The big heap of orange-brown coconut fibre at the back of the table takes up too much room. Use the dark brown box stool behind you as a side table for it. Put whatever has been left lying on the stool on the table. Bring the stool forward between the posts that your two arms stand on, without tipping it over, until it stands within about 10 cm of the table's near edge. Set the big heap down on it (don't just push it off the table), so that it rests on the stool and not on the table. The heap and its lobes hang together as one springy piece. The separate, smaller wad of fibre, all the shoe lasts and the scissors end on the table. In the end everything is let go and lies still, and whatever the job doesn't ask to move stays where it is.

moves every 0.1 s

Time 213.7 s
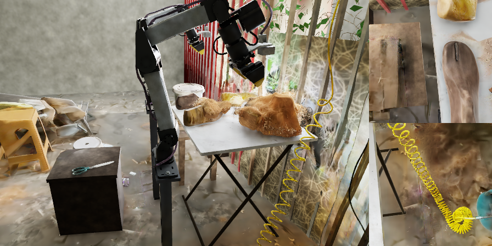C524 R554551453551586508516499401094 L522555629545589508518499402094

R503502513500493500500 L495500514500494500494
R505504527499486499500 L490500528500487501494
R506508552499474498500 L476501551499475502482
R507511570499465498500 L466501567499467502485
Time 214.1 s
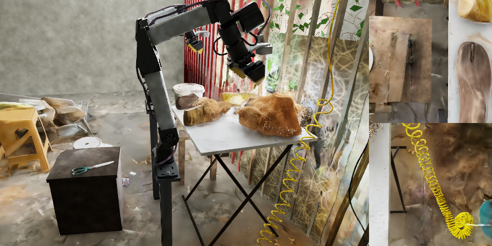C524 R554552463549586515531498405094 L518556640542589514534499406079

R501512582499459497500 L451501574499460502477
R497511587500457496500 L442499573499458502484
R486511589501455496500 L432498565499457502477
R479510590501455495500 L425498559498457502485
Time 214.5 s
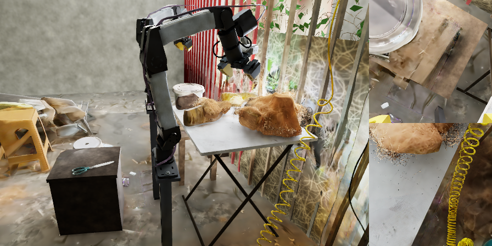C524 R552557491539585534570496429094 L498557665530590531573499432049

R467510589502455495500 L417498548497457502477
R459511588502455495500 L412498541496457502484
R449511583503455496500 L408500526496457502477
R442510580503455496500 L405502515496457502484
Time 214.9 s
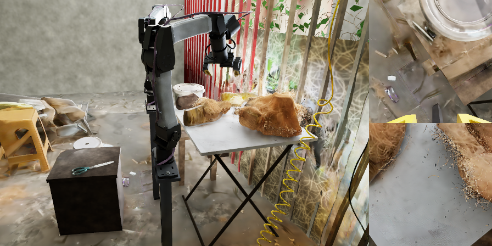C524 R537561519522584550595493470094 L468557679511591539597499475019

R432511574503455497500 L404511503495457503477
R424511570503454497500 L405520498494457504485
R415511562504454497500 L408537496492458506500
R409511555504455498500 L409548498492458507500
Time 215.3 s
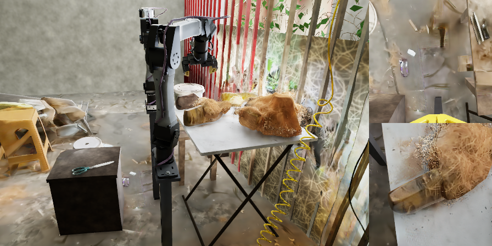C524 R516564539502583555599490512094 L441562679492593535599502517000

R402511545504455498500 L412558498492459510500
R398511538504455499500 L413563497493459512500
R394510527504456499500 L414564490493460513500
R392509519505456500500 L413563485493460514500
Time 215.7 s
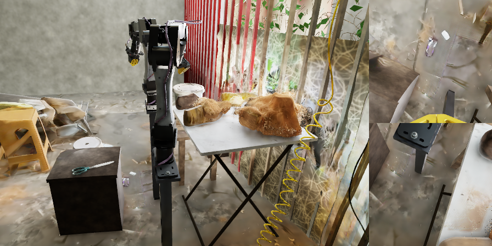C524 R478571552474583550578488561094 L411587675472595512579516559000

R391505508506457500500 L413561476492460514500
R390503500506457501500 L415561469491461514500
R392501490506458502500 L420560459490462512500
R393501482506459502500 L423560453489462511500
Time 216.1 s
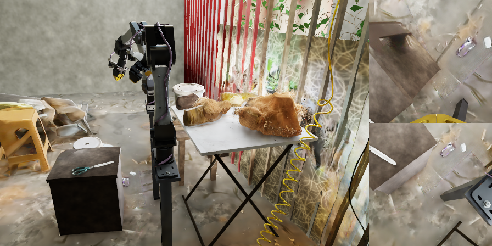C524 R443575551456582536543485589094 L386608665464592488548530582000

R402502474505462503500 L428559445488463510500
R410501470505465503500 L432559440487463509500
R425500470504470503500 L438555435487465508500
R436499471504474503500 L440551433486465508500
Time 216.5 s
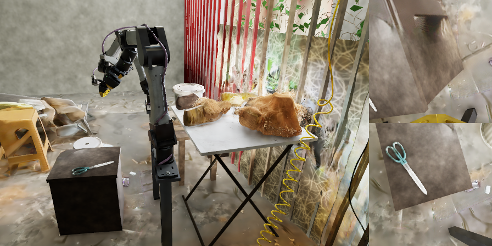C524 R415578541445581520509482598094 L365631645471588462514543589000

R450498475503479503500 L449545434487468507500
R459497478502482503500 L457542435486470506500
R471496485501487503500 L469535441487475504500
R479496489500491503500 L477530446488479502500
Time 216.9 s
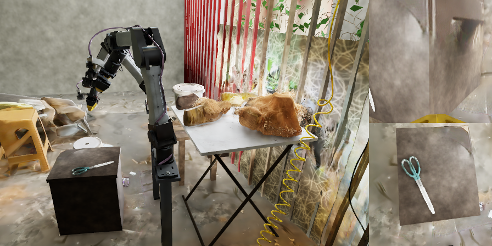C524 R404578535442581513494480598094 L351647627481582447484551585000

R487496493500494503500 L486522454489483500500
R491496495500495503500 L492517460490486499500
R492496496499496503500 L499510470491490497500
R493496496499496503500 L503506478492493496500
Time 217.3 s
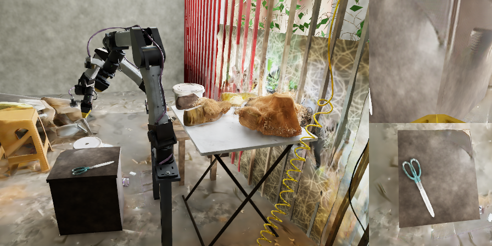C524 R403578534442580513492479597094 L346653617487580441471554579000

R493496496499497502500 L506501485493496496500
R493496496499497502500 L507500488493498496500
R494497497499497502500 L508499489494498496500
R496498497 L508499489494499496500
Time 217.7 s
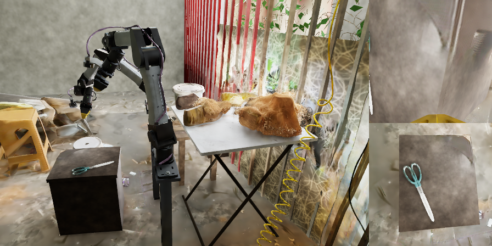C524 R401577534440579512491479597094 L345653616488579440470554578000

R499500498 L508499490494499496500
L508499489494499496500
L508500491495499496500
L506501493496499497500
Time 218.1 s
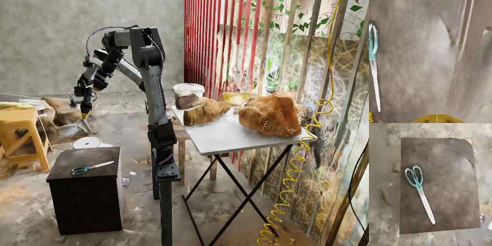C524 R401577534439579510489479597094 L347653614490577437471558576000

L503500496498499498500
hold
hold
hold
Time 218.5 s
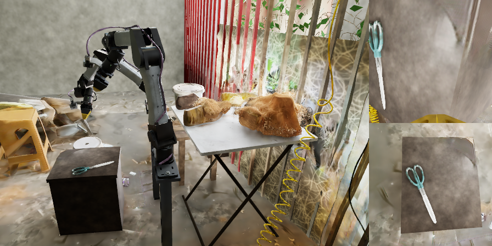C524 R401577533440579510489480597094 L347653614491576436471560575000

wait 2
L499514498498500500500
L498528495496499499500
L496554490493498499500
L496572486490497498500
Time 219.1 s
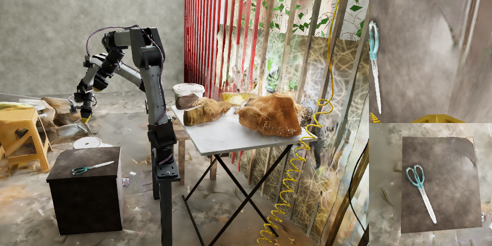C524 R401577533440579510489480597094 L346664612494573432472564572000

L496580483489497499500
L495579483488497500500
L496565482490497500500
L497554481491498501500
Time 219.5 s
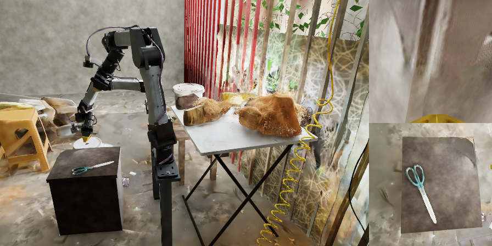C524 R401577533440579510489480597094 L345692607497566425470571564000

L501538480494499499500
L503529481495500499500
L503518486497501498500
L501512491498502498500
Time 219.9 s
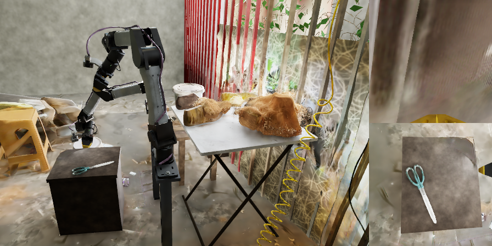C524 R401577533440579510489480597094 L346702602498563423468573560000

L501505491
L500502489
L505501484498501498500
L502496483498500498500
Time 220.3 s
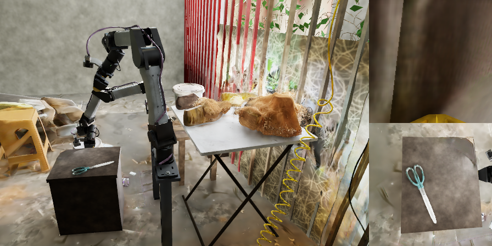C524 R401577533440579510489480597094 L351706597501562421472576559000

L496490485497500499500
L501489481496500497500
L507488473494499494500
L513488464492498492500
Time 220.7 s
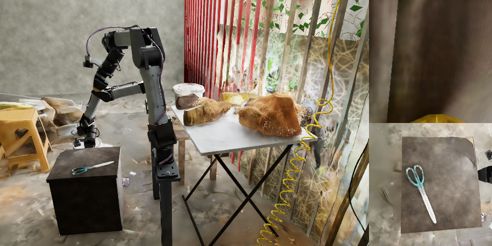C524 R401577533440579510489480597094 L351706596501562421473576559000

L514488458490497492500
L516488455490497491500
L516488455489497491500
L517488457489498491500
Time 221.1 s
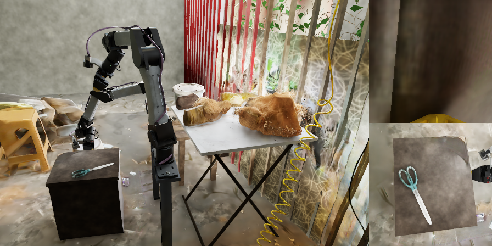C524 R401577533440579510489480597094 L352706589504559419472578556000

L516489460490498491500
L517490462491499491500
R497514495500499497500 L515490462491499491500
R495529491500497494500 L514490462491499492500
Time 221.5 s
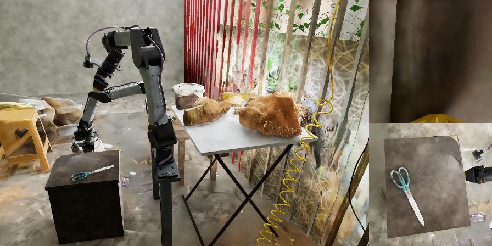C524 R401578533440580510489479597094 L355706583507555417474582552000

R491552484500494490491 L512490461491499492500
R489570478500492486491 L512490461491499493500
R488579478501492484489 L513490462491499493500
R489579480502492484493 L513491462491498493500
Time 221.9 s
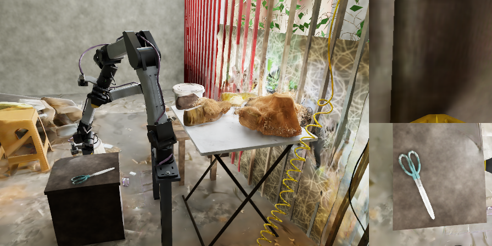C524 R398599525452588503478485596082 L356706576509551415476584548000

R489575482504492485490 L512490462491498493500
R489574483504491486494 L511491462491498494500
R489574482504491486491 L512491463491499494500
R490575482504491486494 L513492463490499494500
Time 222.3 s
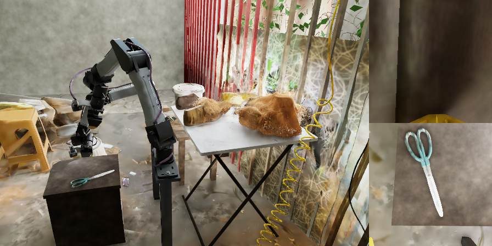C524 R393622518466594499467489594070 L357705569511548413477586545000

R491575481504491485490 L514493463491499493500
R492575480504491485493 L513493463491498494500
R492575479503491485491 L514493463491498494500
R492573480503492485494 L515494463491498494500
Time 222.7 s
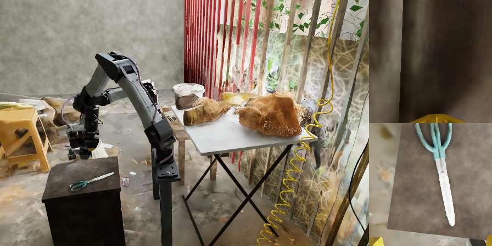C524 R391648510483598497456495590059 L358704563512544411478588541000

R490566483503492486492 L516495463491498493500
R489560485504492487494 L516495463491498494500
R492549487503494489494 L516496466491498494500
R496541488503495490500 L517497469492498494500
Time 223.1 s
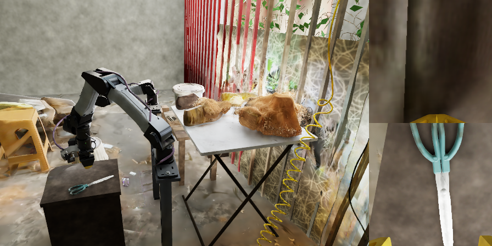C524 R386667506495600498448499585050 L359704556513540409480591537000

R501528491502497492500 L512497477494499496500
R504519494501498494500 L509497485495499497500
R506510495500499495500 L496493502497501501500
R507506496500500496500 L484489516499503504500
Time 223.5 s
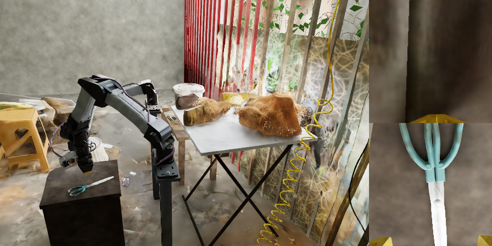C524 R384673505498600500446499584050 L359704554514538409481592535000

R508504495500500496500 L485489515499503504500
R509505494499500496500 L486490512499502503500
R508505494499500496500 L488492508499502503500
R508504494499500496500 L490492503499501503500
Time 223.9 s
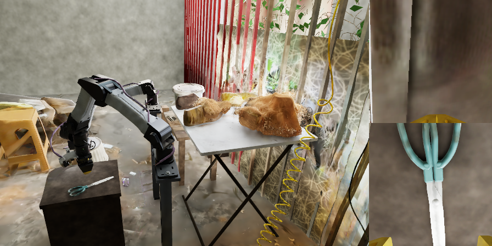C524 R385673505498600500446499584050 L357703557511538408480591535000

R508504494499500496500 L494494503
R507503495499500496500 L494494502
R506503496 L495494501
R504502498 L494495501
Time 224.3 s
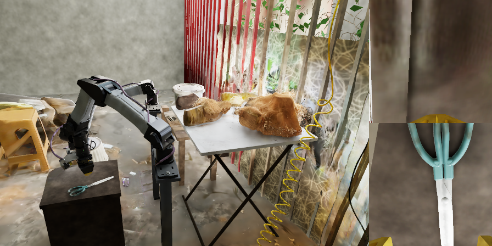C524 R386674504501600499446501584050 L358703557512537408481592535000

L493494501
L492494501
L492494501
L493495501
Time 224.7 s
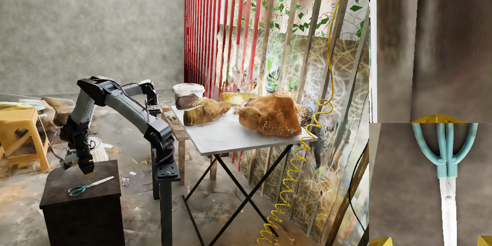C524 R387674503502600499446502584050 L356702557511537408479591535000

L496497500
R499499501
hold
L502501500
L502501500
L502501500
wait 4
R496510502500498501500 L500489509505502501500
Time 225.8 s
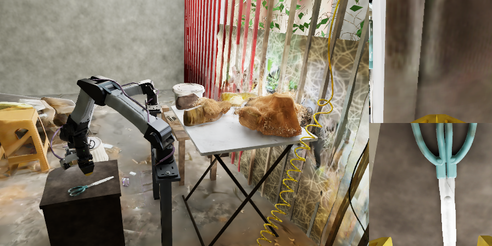C524 R387674503502600499446502584050 L356701557510537408479591535000

R492520504500496501500 L500477518509504503500
R490530505500495501500 L495453536518508508500
R491536504500495501500 L482437551525511514500
R494535502500496501500 L476424564532514519500
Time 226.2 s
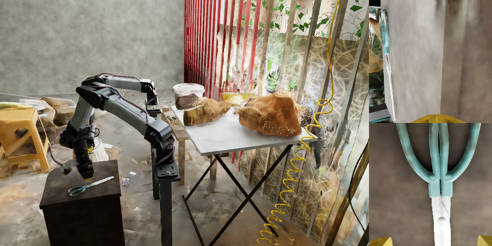C524 R385683504502600499443502582050 L361683567503550413481586548000

R495533502500497501500 L472421571537515521500
R495530502501497502500 L479424575539516519500
R494528502501498502500 L486428577540518515500
R495521502 L496433582537521509500
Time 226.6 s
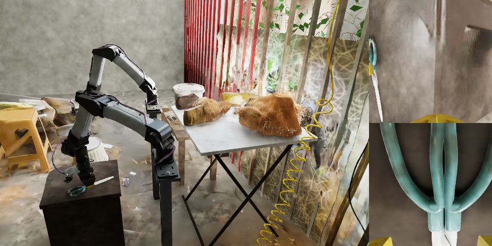C524 R385693504503600499442503582050 L356652588477573436475559576000

R495515502 L505435587534525505500
R495507502 L516439591528529500500
R495503502 L526442593523531496500
R496502502 L538443589518533493500
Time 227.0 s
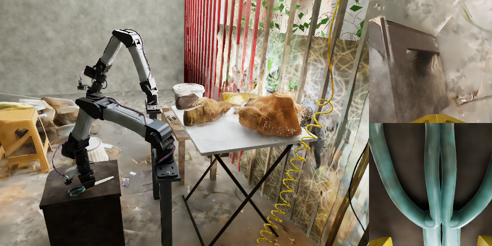C524 R384695505502600499442502582050 L357629612457582462491538592000

R497502501 L547444585515534490500
R498502500500498501460 L558443576513535488500
R498502500500498501460 L563441571511535488500
R498502500500499501469 L566435566511536488500
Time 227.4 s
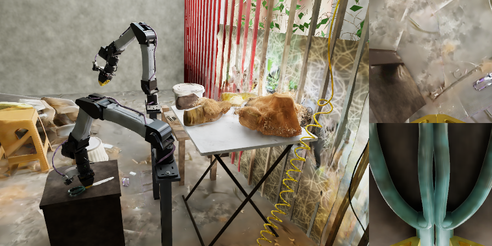C524 R384695505502600499442502581015 L372607638451587490525525594000

R499502500500499501485 L568430563511537488500
R499502500500500501486 L574429554510538487500
R499502500500500500486 L581431546508539486500
R501489499 L590438541506541486514
